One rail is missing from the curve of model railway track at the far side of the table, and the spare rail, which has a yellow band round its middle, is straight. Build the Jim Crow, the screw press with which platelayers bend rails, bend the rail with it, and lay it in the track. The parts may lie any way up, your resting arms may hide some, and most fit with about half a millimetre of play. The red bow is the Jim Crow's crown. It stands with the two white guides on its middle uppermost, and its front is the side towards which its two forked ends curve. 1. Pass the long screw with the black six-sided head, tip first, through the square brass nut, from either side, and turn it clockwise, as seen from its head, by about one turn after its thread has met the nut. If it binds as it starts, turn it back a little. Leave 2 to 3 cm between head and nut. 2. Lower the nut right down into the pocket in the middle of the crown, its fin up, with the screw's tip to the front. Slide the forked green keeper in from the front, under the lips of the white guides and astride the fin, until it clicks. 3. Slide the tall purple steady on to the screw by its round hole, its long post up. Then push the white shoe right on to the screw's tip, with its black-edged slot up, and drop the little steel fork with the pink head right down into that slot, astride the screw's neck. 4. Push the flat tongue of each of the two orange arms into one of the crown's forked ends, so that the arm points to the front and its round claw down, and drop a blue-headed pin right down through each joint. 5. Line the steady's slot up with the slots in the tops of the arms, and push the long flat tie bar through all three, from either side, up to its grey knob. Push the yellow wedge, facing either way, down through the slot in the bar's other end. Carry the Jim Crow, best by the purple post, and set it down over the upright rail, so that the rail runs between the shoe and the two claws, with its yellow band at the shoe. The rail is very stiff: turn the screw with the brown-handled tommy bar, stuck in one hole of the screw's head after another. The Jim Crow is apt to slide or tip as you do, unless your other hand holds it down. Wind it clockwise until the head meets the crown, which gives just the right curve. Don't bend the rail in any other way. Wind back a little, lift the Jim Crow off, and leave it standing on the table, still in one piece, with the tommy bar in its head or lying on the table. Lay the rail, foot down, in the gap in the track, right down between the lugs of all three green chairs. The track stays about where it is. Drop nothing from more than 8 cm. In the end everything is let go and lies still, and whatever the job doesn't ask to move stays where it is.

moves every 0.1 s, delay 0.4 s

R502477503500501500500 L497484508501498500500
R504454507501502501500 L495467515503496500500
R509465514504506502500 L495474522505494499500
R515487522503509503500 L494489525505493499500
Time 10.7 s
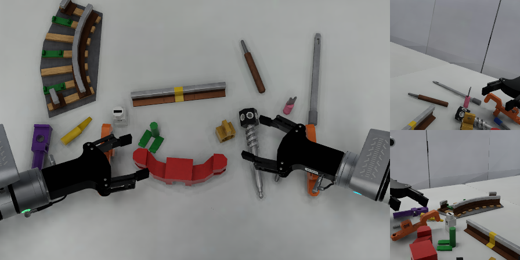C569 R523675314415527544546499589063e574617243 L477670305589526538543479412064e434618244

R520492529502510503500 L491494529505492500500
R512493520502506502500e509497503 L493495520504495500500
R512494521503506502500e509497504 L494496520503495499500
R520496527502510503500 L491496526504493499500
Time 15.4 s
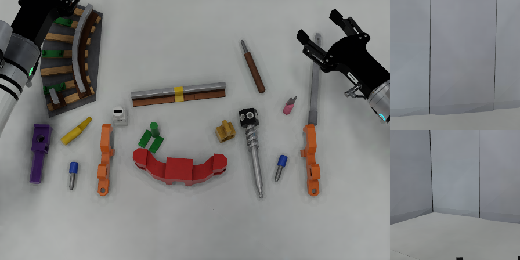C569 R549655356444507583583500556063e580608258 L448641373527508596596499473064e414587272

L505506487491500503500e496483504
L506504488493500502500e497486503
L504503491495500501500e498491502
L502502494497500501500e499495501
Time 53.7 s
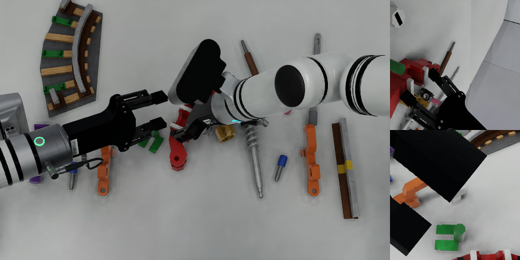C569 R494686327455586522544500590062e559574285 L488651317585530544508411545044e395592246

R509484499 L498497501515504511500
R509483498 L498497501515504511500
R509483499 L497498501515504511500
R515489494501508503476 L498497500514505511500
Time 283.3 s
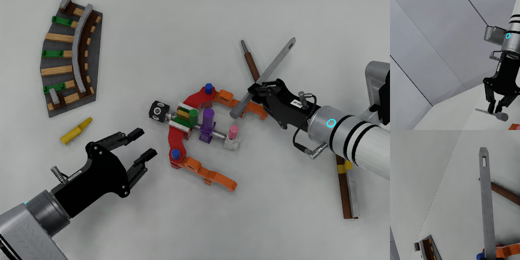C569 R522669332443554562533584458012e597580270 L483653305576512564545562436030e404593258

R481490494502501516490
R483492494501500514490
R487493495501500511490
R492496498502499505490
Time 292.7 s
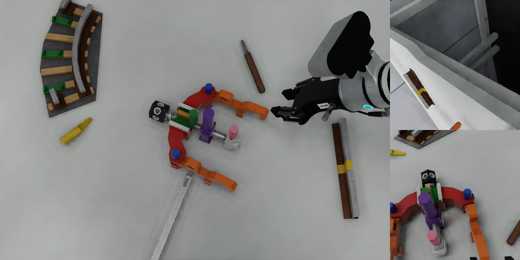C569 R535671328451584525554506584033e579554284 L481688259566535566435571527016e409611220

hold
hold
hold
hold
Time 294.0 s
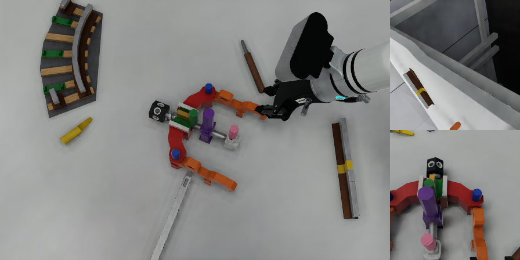C569 R529680332455587521541499591033e568562286 L481688259566535566435571527016e409611220

R495511499
R497508499
R498507499
R498506500
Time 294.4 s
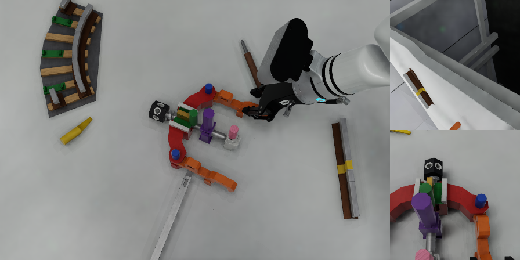C569 R525685334455587521541499591033e564569286 L481688259566535566435571527016e409611220

R497507500
R497508500
R498506499
R500503498500500500467
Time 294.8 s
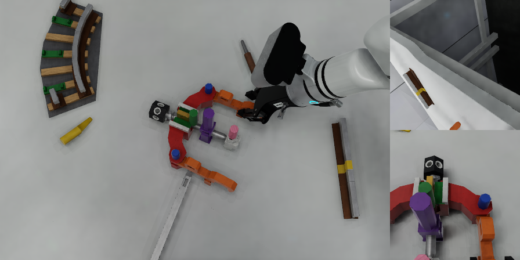C569 R523688334455587521541499591033e562573285 L481688259566535566435571527016e409611220

R501501499500500500467
R501500500500500500480
R501500501500500500487
R501500500500500500487
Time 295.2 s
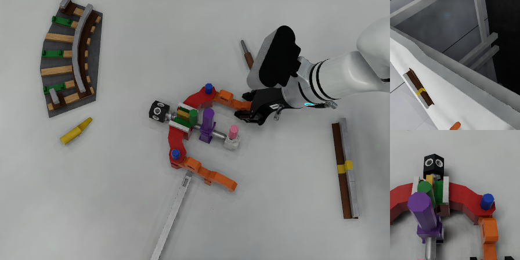C569 R521690335455587521540499592027e561576284 L481688259566535566435571527016e409611220

R500500500500500500487
hold
hold
hold
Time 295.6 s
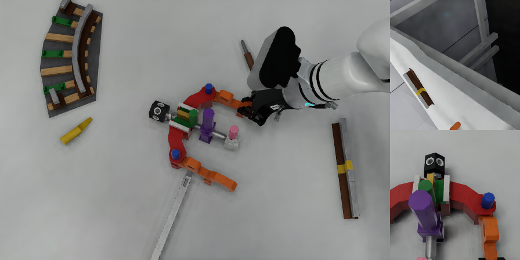C569 R522691334455587520540499592014e561577284 L481688259566535566435571527016e409611220

hold
L501500500500499500490
L503500499499498500490
L504500502
L504500506
L503500507
L504500506
L504500505
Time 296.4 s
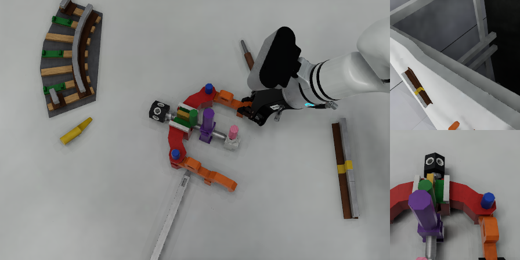C569 R522691334455587520540499592014e561577284 L481688259565536567434571526016e409611219

L504500506
L504500506
L503500506
L502500503
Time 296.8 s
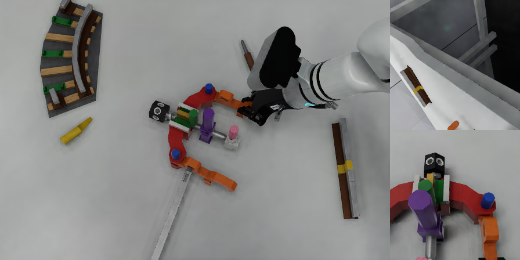C569 R522691334455587520540499592014e561577284 L482688261565536567434571525016e409611220

hold
hold
hold
L501500500
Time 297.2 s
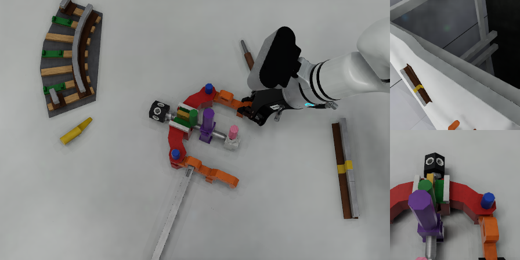C569 R522691334455587520540499592014e561577284 L483688263565536567434571525016e409611222

L502500499
L502500501
L502500503
L502500503
hold
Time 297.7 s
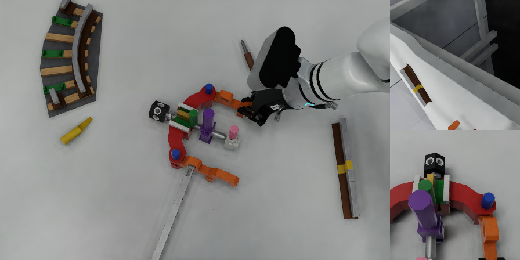C569 R522691334455587520540499592014e561577284 L483688263565536567434571525016e409611222

hold
hold
hold
L503500505
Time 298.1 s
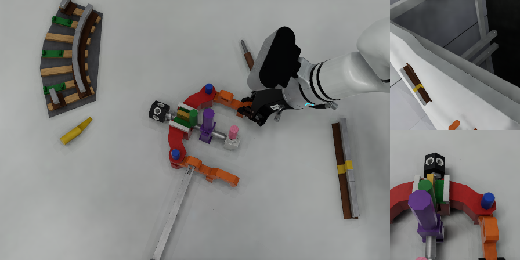C569 R522691334455587520540499592014e561577284 L484688264565536567434571525016e409611223

L505500510
L505500513
L505500513
L503500508
L503500507
L503500508
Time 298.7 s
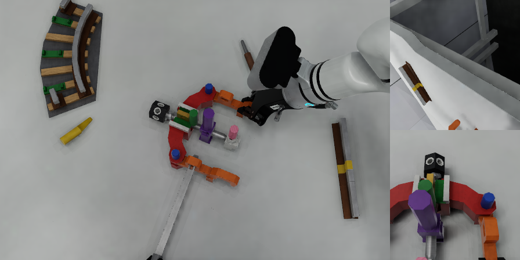C569 R522691334455587520540499592014e561577284 L485688267565536567434571525016e410611224

L503500508
L502500504
L502500504
L502500505
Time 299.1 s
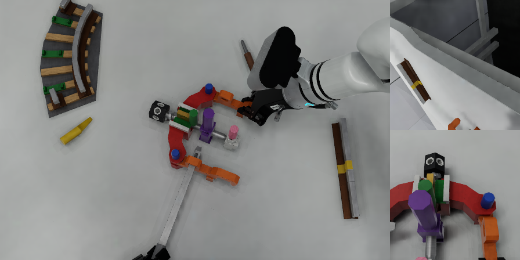C569 R522691334455587520540499592014e561577284 L487688270565536567434571525016e410612226

L503500506
L503500506
L502500505
L501500502
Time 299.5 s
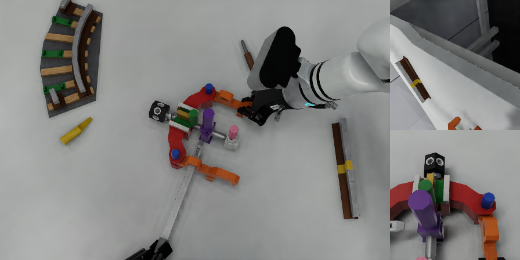C569 R522691334455587520540499592014e561577284 L487688272565536567434571525016e410612227

hold
hold
hold
L501499503
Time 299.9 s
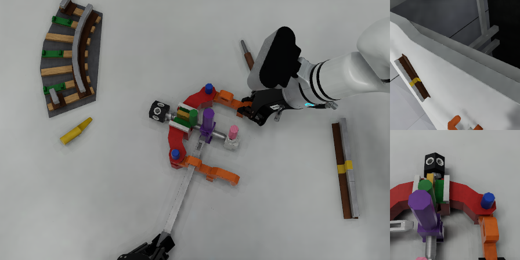C569 R522691334455587520540499592014e561577284 L488688275565536567434571525016e410612229

L501499505
L501500504500501501490
L500500504
L500500505
L501500505
L501500505
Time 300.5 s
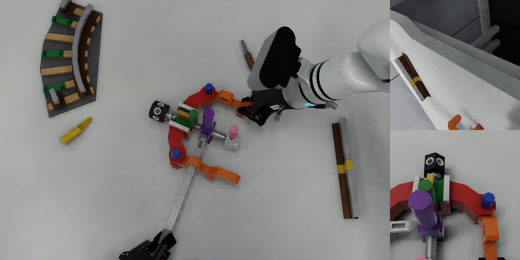C569 R522691334455587520540499592014e561577284 L489688276565536567434571525016e410612230

L501500503
hold
hold
hold
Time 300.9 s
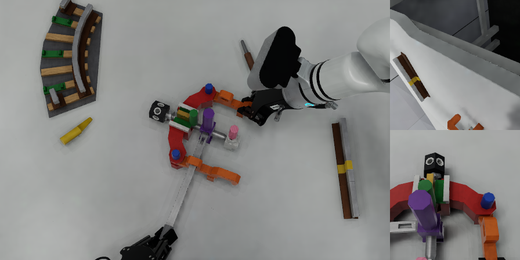C569 R522691334455587520540499592014e561577284 L489688278565537567434571525016e410611231

L501500500
L502500500501499500490
L502500501
L502500502
L501499503
L501500503
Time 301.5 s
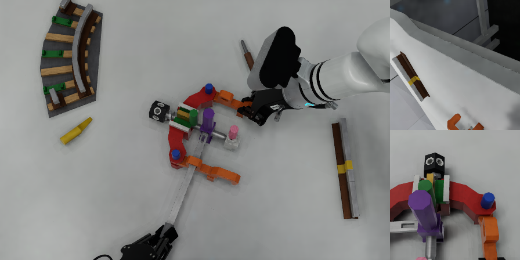C569 R522691334455587520540499592014e561577284 L490688278565537567434570526016e410611231

L501500502
hold
hold
hold
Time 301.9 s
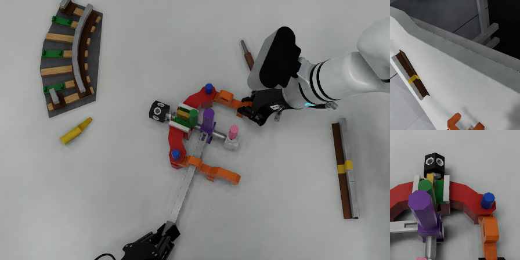C569 R522691334455587520540499592014e561577284 L490688279564536568434570525016e411612231

L498499501500502500490
L495499501500505500490
L493500501501507501490
L493500502501507501490
L494500502501507500490
L494500501501507501490
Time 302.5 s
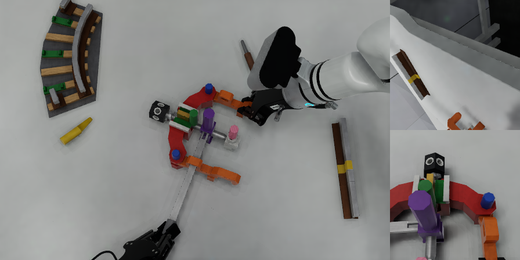C569 R522691334455587520540499592014e561577284 L490688280565536566435571526016e411612233

L499499500501502501490
L504499499500497500490
L504499498499496499490
L502499498
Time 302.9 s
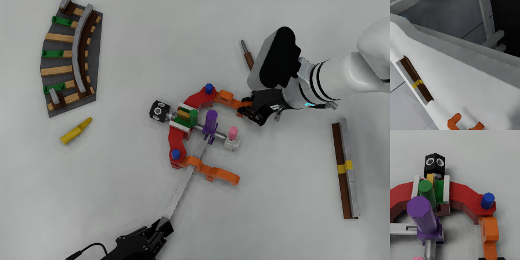C569 R522691334455587520540499592014e561577284 L488688281571536561437571532016e409610237

hold
hold
hold
L500500500500500500514
